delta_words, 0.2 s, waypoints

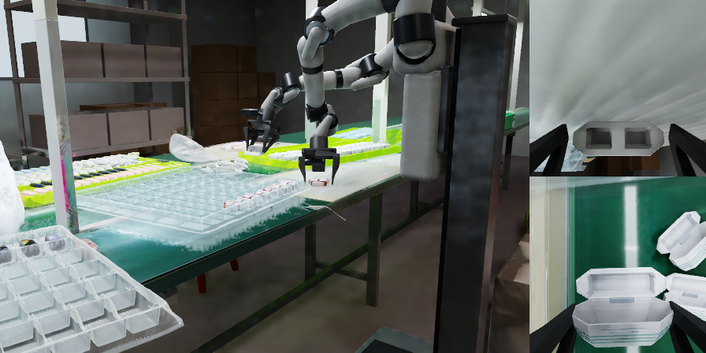R -29 224 1549, -29 88 -38, -80 0 60, 64. L 156 290 1344, -6 82 -57, 99 0 -11, 75. Camera 304, 0 20 98, 100 1 0

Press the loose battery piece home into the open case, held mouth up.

R right 36 down 31 away 44 tipaway 1 close 41 L away 2 tipaway 1 close 56
